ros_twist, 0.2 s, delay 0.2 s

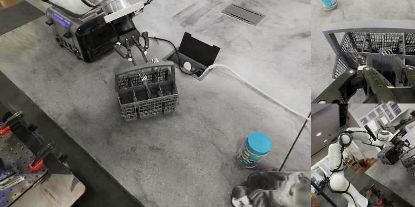R 604 -185 187, -24 -72 -64, -88 45 -18, 38. Camera 153 -614 750, 47 38 -80, 62 -78 0

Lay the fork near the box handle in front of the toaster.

twist: {linear: {x: -0.012, y: -0.038, z: -0.033}, angular: {x: 0.00, y: -0.01, z: 0.03}}
gripper: {position: 0.038}
